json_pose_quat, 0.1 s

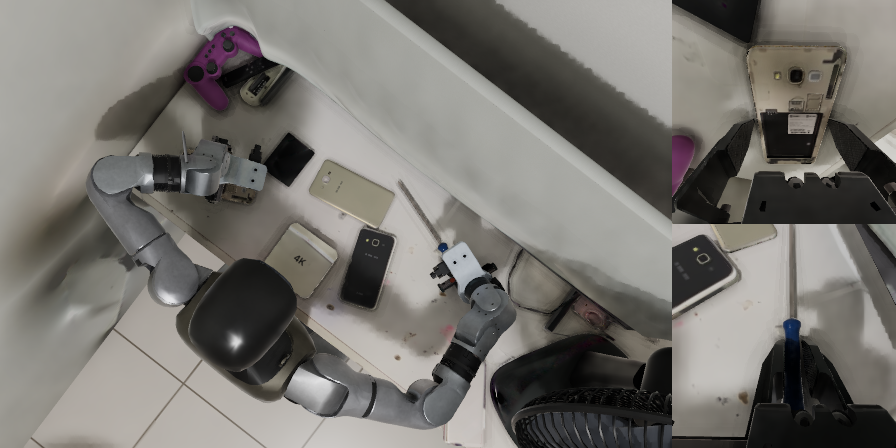R 311 -196 12, 27 60 -76, 94 -33 8, 17. L 175 234 12, -2 5 -100, -91 -42 0, 82. Camera 113 -88 1372, 9 7 -99, 60 -80 0
{"right": {"position": [0.311, -0.196, 0.012], "rotation": [0.172, -0.757, -0.552, -0.305], "gripper": 0.017}, "left": {"position": [0.175, 0.234, 0.012], "rotation": [0.016, -0.843, 0.538, 0.023], "gripper": 0.082}}

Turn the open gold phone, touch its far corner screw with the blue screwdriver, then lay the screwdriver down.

{"right": {"position": [0.309, -0.195, 0.008], "rotation": [0.176, -0.756, -0.554, -0.300], "gripper": 0.000}, "left": {"position": [0.173, 0.233, 0.009], "rotation": [0.013, -0.840, 0.541, 0.029], "gripper": 0.066}}
